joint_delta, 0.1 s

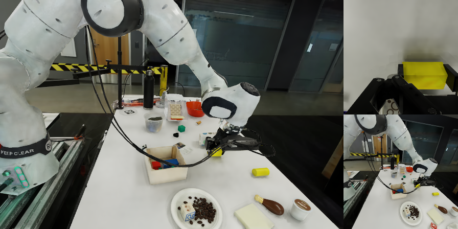R joints -4 43 6 -94 21 135 -105, 680 68 23, -2 31 -95, -100 -2 1, 60. Camera 351 -505 463, 18 90 -40, 98 -16 9

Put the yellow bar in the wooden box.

R499495501498499498501460
